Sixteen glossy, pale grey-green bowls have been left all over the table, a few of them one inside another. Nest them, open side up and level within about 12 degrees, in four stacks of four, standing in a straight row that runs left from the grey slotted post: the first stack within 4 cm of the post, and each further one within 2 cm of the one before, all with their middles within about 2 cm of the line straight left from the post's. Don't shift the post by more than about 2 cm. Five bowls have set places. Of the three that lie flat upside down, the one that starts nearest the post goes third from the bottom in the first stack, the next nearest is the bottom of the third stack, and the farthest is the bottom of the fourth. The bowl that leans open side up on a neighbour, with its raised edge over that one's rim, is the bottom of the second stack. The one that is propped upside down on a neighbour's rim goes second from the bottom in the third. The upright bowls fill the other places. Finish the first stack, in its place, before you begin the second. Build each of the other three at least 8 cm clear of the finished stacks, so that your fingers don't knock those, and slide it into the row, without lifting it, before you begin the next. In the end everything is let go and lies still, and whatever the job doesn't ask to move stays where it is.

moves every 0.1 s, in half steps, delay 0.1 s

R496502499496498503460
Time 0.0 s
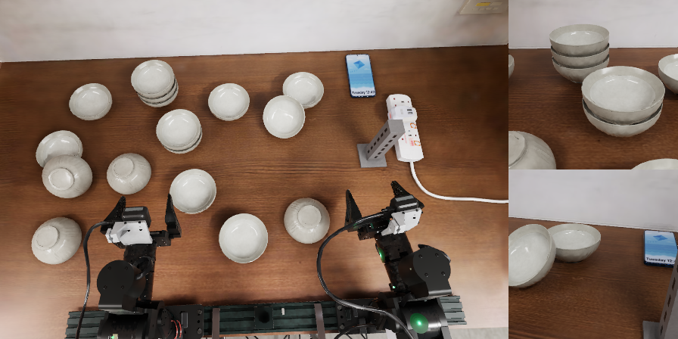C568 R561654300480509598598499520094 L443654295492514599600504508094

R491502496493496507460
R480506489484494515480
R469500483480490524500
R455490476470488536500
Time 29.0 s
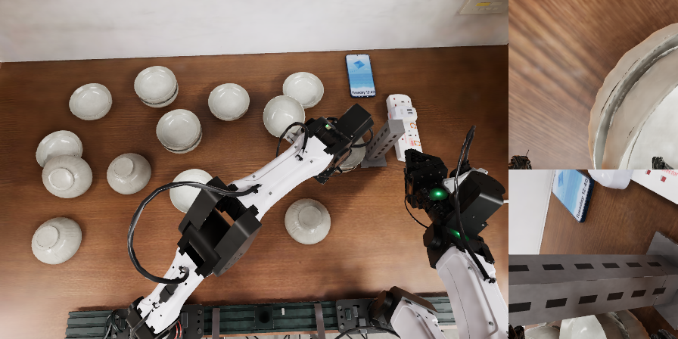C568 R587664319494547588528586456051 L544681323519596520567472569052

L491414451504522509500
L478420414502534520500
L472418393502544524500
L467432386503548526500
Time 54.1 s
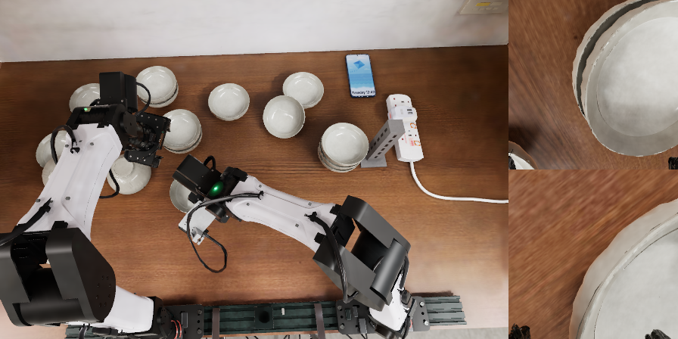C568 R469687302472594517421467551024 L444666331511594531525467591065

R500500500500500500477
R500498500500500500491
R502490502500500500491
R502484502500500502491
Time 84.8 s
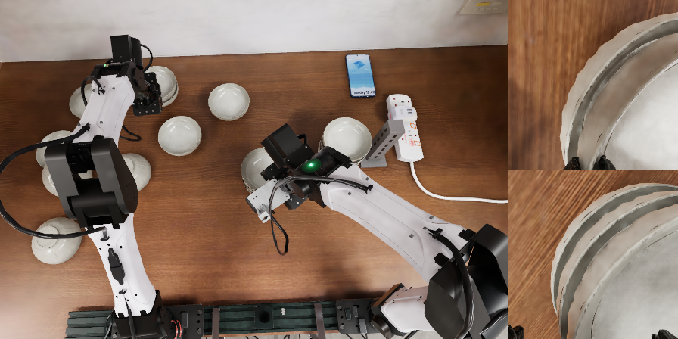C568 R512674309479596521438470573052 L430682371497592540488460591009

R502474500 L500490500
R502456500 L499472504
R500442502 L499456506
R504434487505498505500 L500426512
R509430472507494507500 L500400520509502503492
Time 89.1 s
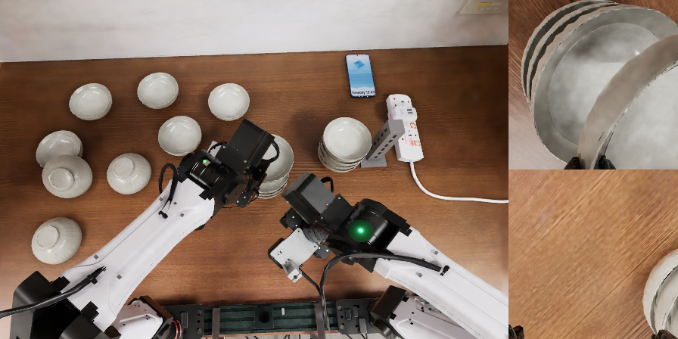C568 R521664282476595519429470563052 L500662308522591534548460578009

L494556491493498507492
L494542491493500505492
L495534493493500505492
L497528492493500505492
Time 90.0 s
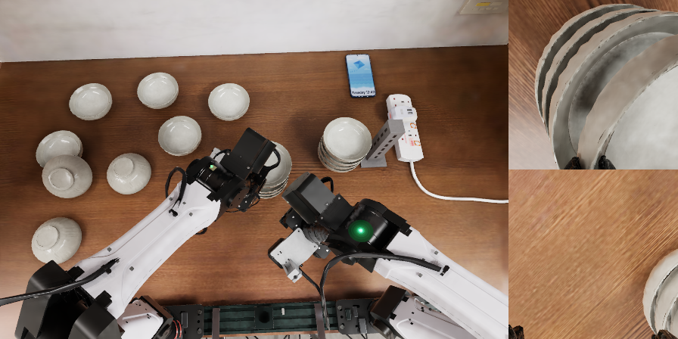C568 R521664282476595519429470563052 L499668307520593531549463579009

L500506498
hold
hold
R500500500500500500518 L500500498500500500540
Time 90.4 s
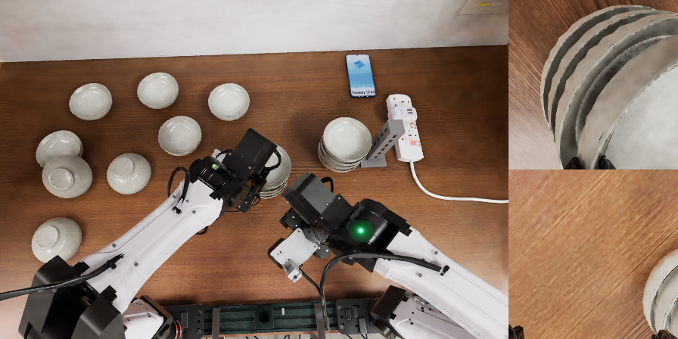C568 R521664282476595519429470563052 L499669307519593531549464579009

R500500500500500500518 L500500498500500500540
R500500500500500500509 L500500498500500500530
L500500498500500500505
L498498498
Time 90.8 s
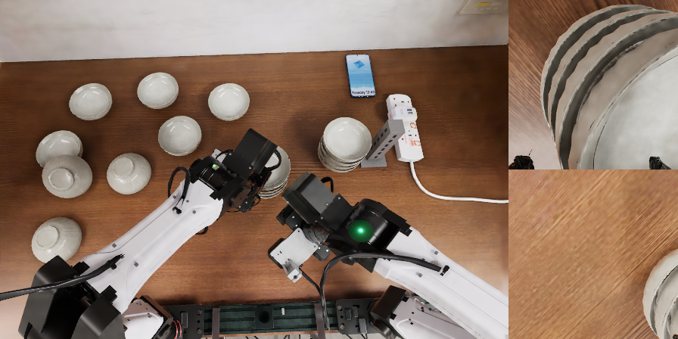C568 R521664282476595519429470563070 L499669307519593531549464579052

L498496498
L498488498
L497482496
L498468498
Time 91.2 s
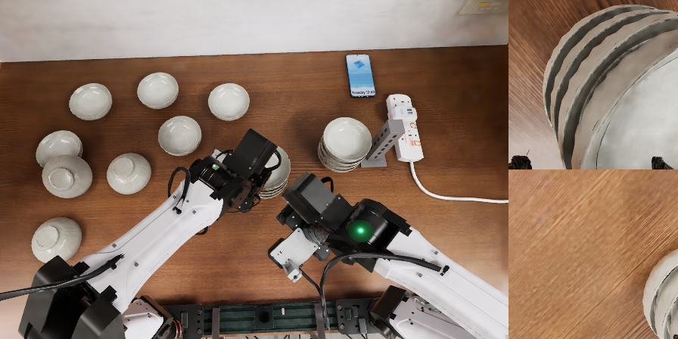C568 R521664282476595519429470563070 L499670306518594529549465580052

L500454502
L503438508507502495500
L502428512509502494500
L480428516512506498500
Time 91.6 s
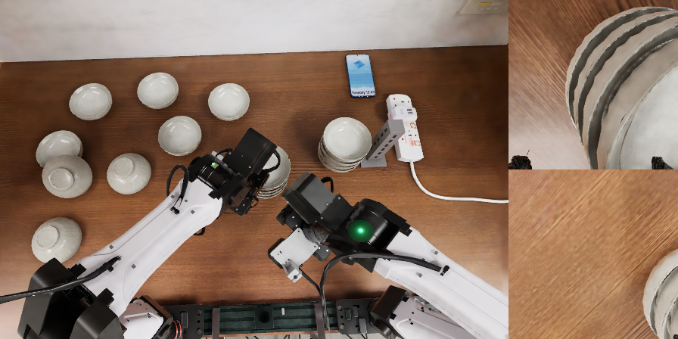C568 R521664282476595519429470563070 L497667304516595527550469581052

L461434519511510502500
L423446526510518510500
L397456535511524516500
R488502502500504498500 L371470538508532523500
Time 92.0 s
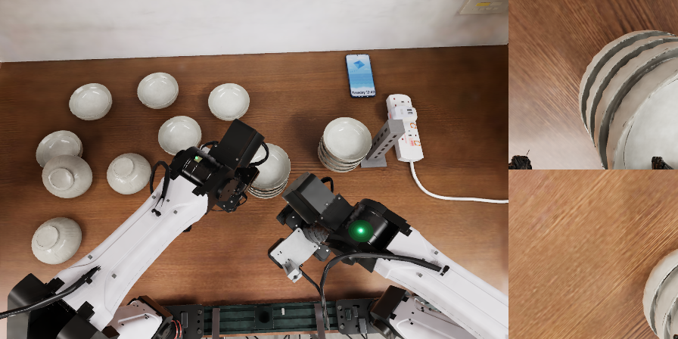C568 R521664282476595519429470563070 L486662305511596526555472579052

R479504506499506496500 L355482539505540526500
R452516515495514485500 L346496536501546526500
R428520529496520476500 L344504534499552527500
R397534549504528467500 L347512530492556524500
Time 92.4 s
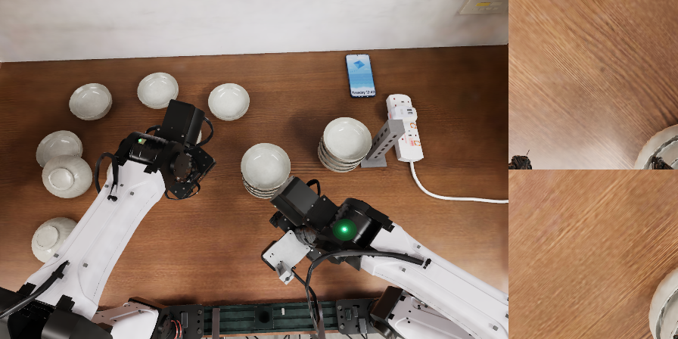C568 R514667282484598515427478565070 L460662311502597525568481571052

R385546563511534457500 L347522530486558523500
R393566580523532445500 L350522533485558519500
R406576596532528441500 L351514539488558514500
R431568604541518446500 L366508536490554510500
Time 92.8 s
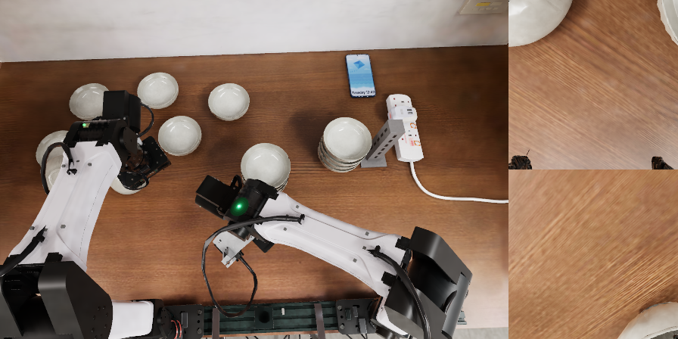C568 R497679290517597517431499572070 L434668314495599514582496557052

R452558604544508451500 L382506534491550508500
R478534589540500462500 L414502528495542505500
R490520577533496472500 L431496525498534502500
R497506551523496484500 L459492520502524500500
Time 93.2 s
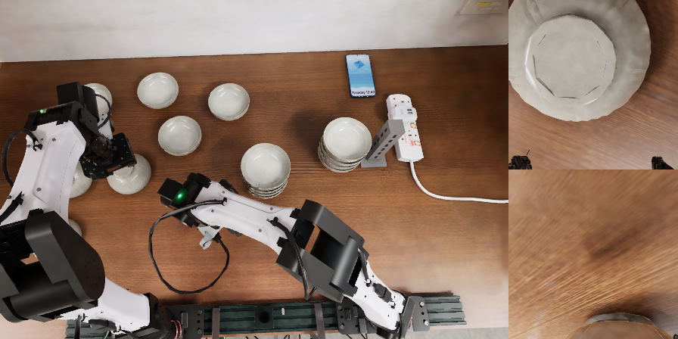C568 R492688302540586531433505574070 L418671317494599509591502541052

R496502535517498491500 L477490516504514499500
R496502525511498496500 L490490512504508497500
R495504519508500497500 L492488512504504497500
R495506517 L492488512504502497500
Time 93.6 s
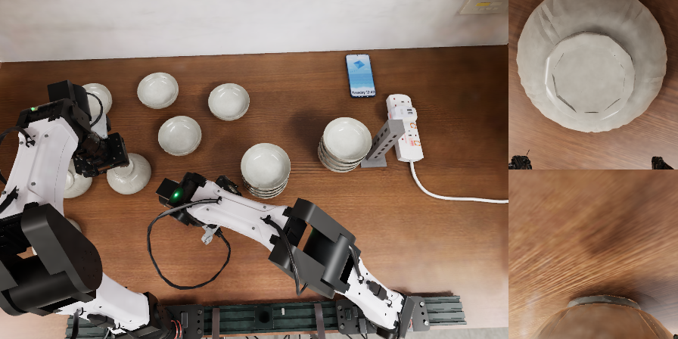C568 R493687304542583536432503573070 L416671317494599508593503536052

R495508515 L492490512506502497500
R498508511 L494494509
R499504508 L495496505
R499500506 L497496507
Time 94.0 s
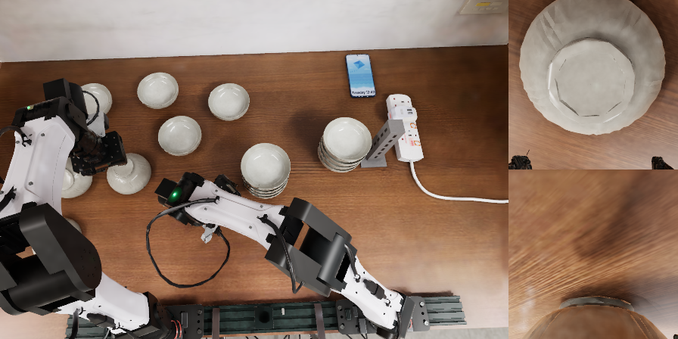C568 R492688305543582537431502573070 L415670318495599510594501535052

R498500502 L499498504
hold
hold
hold
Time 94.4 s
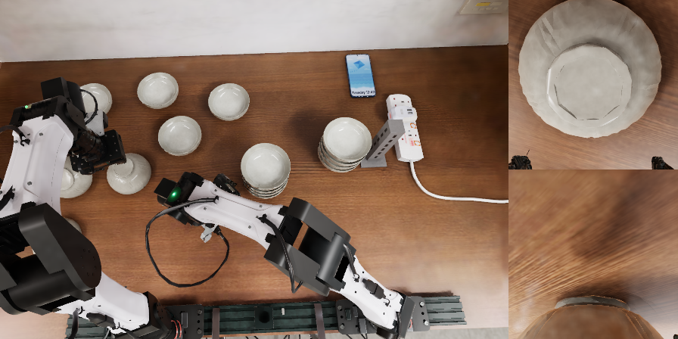C568 R491688306542582538431502573070 L415670319496599511594500535052

R510496508 L500502500500500500525
R522490518 L500502500500500500525
R527488524 L496520503500500500512
R531488525 L493538507
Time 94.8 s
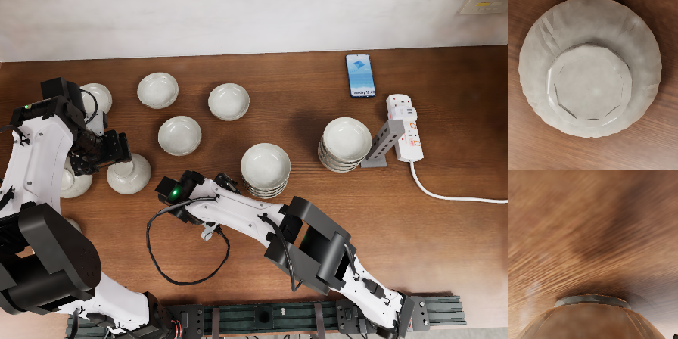C568 R493688308544582537433503574070 L415670320495599512594500535076

R530486521 L493558507
R526482518 L495574497491500497500
R531476525501494504500 L499576492489500498500
R539472534501496506500 L500572490491500497500
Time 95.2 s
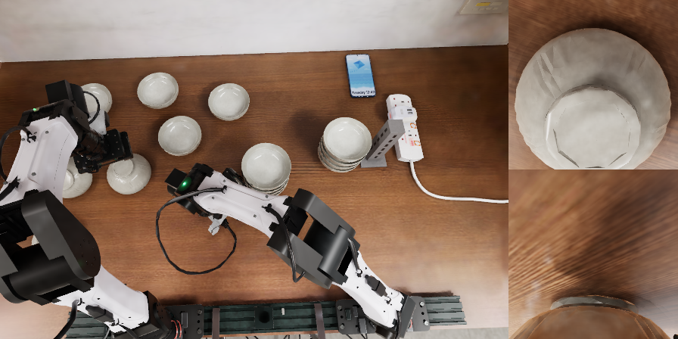C568 R497690311544582536432504574070 L412678323495599513594500535076

R548472538 L502556487493500497500
R550472540 L503544483493500497500
R548474538 L505530483494500499500
R548474538502494500500 L507522484
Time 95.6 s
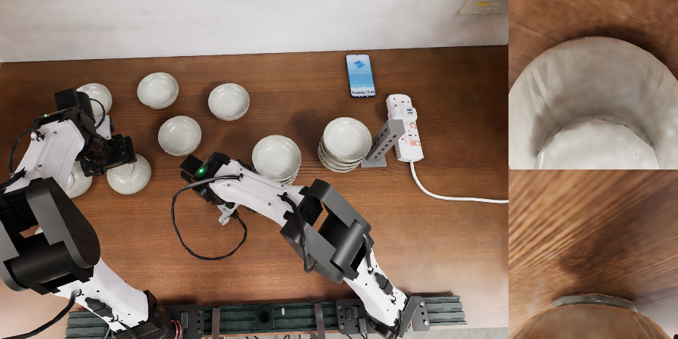C568 R504690317543583535433503574070 L412684324495599513594500535076

R548474538502494500500 L507518484494502499500
R547474536502494500500 L507518484494502499500
R535474526502494500500 L507516484
R533476523502494500500 L507516484
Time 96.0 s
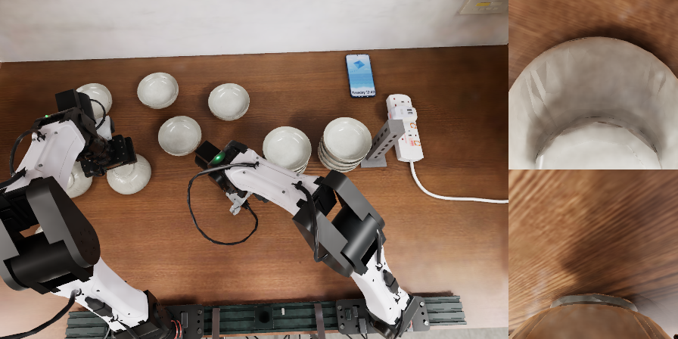C568 R510689323544583535433504574070 L412684323495599512594500535076

R528476519504494501500 L506512487
R526476520504496501500 L505508493
R526474518 L502504498
R521474514
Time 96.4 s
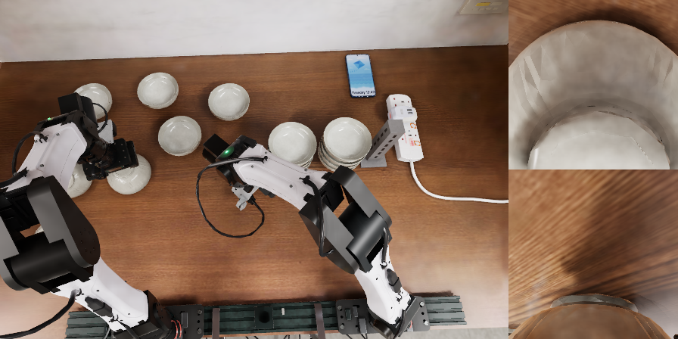C568 R513690325544583535433504574071 L413686322496599510594500535076

R516482509
R513488506505496503500
R511492504
R511488502
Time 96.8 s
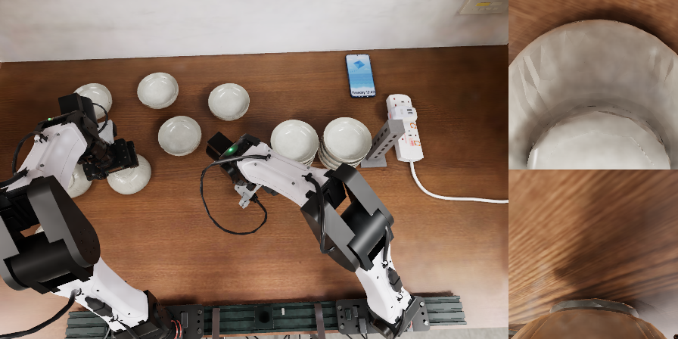C568 R514691326543583536432504573071 L413686322496599510594500535076

R508484501
R506480501
R506480501
R506480501
R506480501
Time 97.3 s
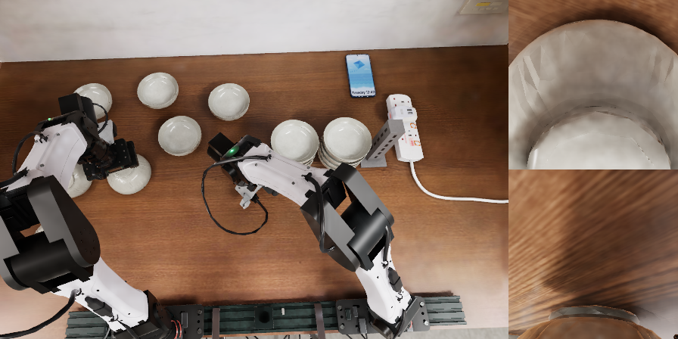C568 R514691326543583536432504573071 L413686322496599510594500535076

R506480501
R505484503
R503490504
hold
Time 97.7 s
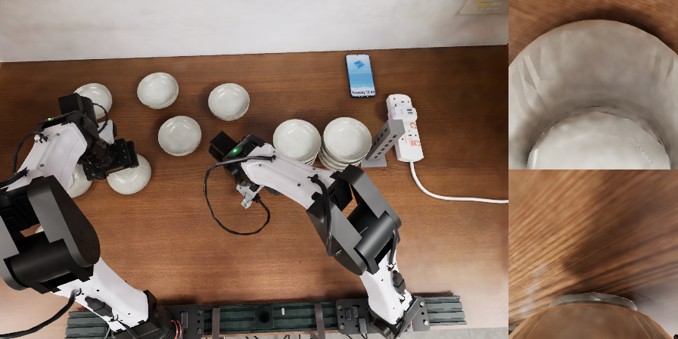C568 R515689326542583537431502573071 L413686322496599510594500535076

hold
hold
R493498493500500500506 L500500500500498500460
R488496488500502502506 L502498500500498500460
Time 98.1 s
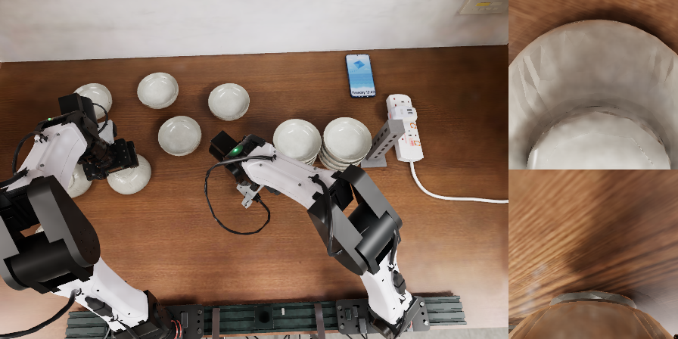C568 R515689326542583537431502572073 L413686322497599510594500535057

R473494476502506510500 L500500498500498500460
R464492468501512518500 L501496496500500500460
R451488456502522534500 L499488496500500500460
R443490445500528547500 L498482498
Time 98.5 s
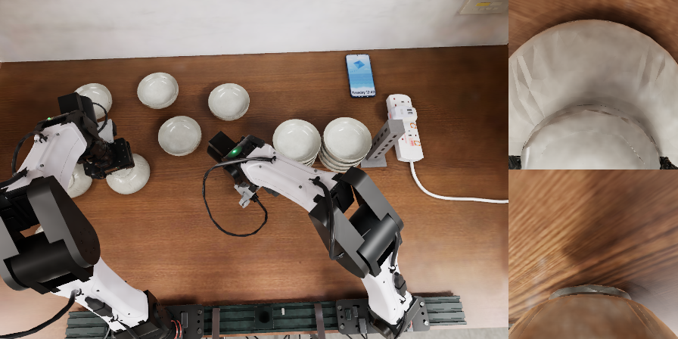C568 R512687325539584539434496575076 L413686322496599511594500535056

R447490445499538561500 L502458500504500499490
R450492448499542571500 L507434503508500499490
R456490449495544576500 L529406503521498494490
R460488448492544579500 L549378511535496492490
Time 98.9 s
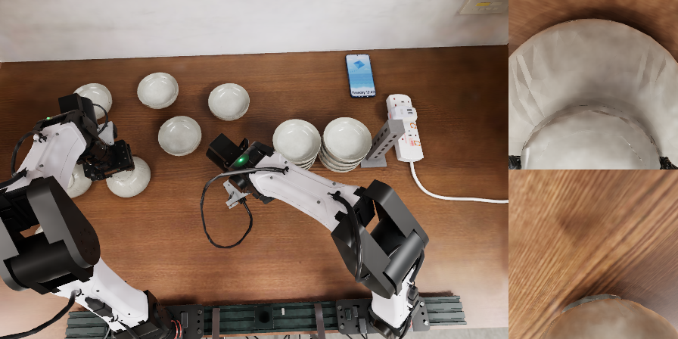C568 R507682319517590539454472584076 L414684319498600507594499534056

R464486448488542581500 L585368507552492482490
R469482451486540582500 L619382495558492473490
R475478452482538582500 L643410484562490458490
R475474454481534585500 L651426481562490448490
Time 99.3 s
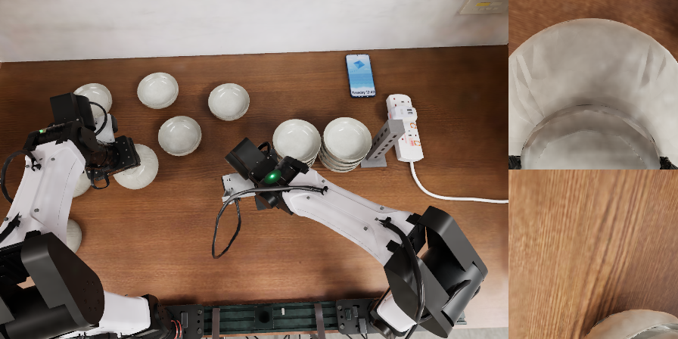C568 R504676315486589543487455589076 L428668319505593536593483534056

R480472455479528585500 L649434479558490437490
R482470455477524585500 L645438480554494429490
R486468454475516586500 L635440482547498420490
R488464455473510588500 L630444478539506414490
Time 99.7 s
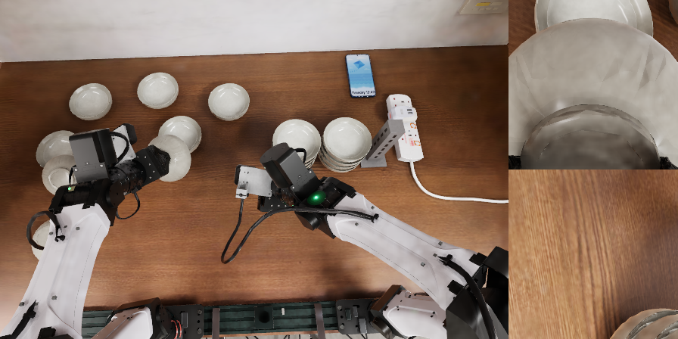C568 R505668312455575549521456587076 L449661318526571565582448524056

R492462457473502588500 L624444479528514409490
R494458456471494589500 L622446478520524409490
R498456456471482589500 L616444477510534411490
R502454453471472587500 L613446475502542412490
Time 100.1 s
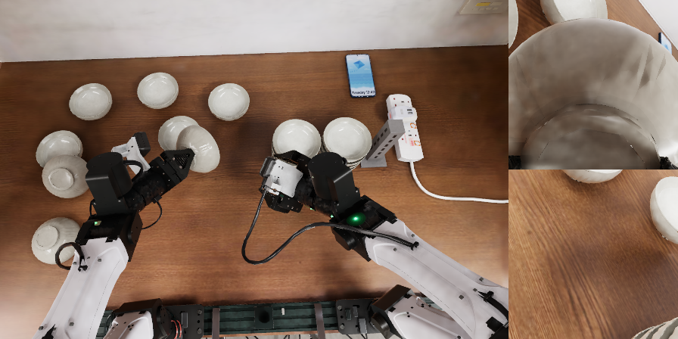C568 R508658312428545553544471585076 L465654318554538575554416504056

R509454452470456581500 L607454474489552417490
R513454449471444574500 L601462474478560423490
R513462451472436560500 L587466474470562436490
R511482447467432543500 L577466474468560449490
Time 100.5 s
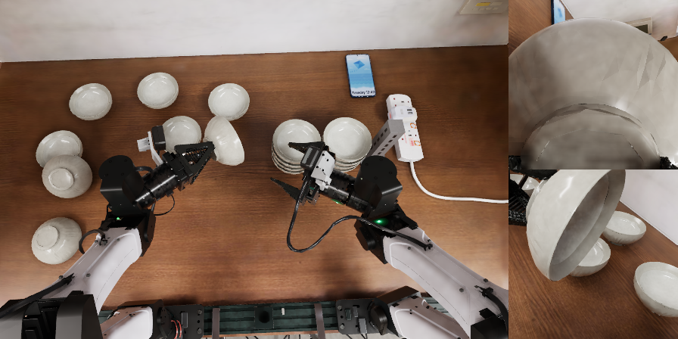C568 R514645313410509543541484590076 L480649318580512559518402495056

R507496448467438528500 L560460481475552464490
R504496455471444518500 L545450490483542475490
R496502466475458509500 L527458493491528483490
R492502477481470506500 L517462495498518490490
